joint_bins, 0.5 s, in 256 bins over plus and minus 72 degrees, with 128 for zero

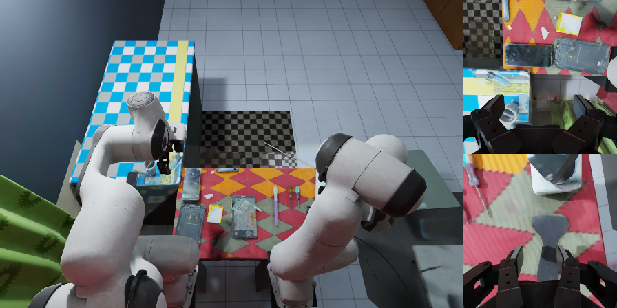R joints 12 12 -59 -159 -145 198 71, 183 -363 51, 0 0 -100, -27 -96 0, 42. L joints 0 -40 1 -153 -1 112 45, 327 231 309, -3 -3 -100, -100 -2 3, 85. Camera -118 20 1156, 49 -2 -87, -1 -100 1

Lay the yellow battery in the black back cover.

118 129 133 128 133 127 119 127 128 128 128 128 128 128 128 255
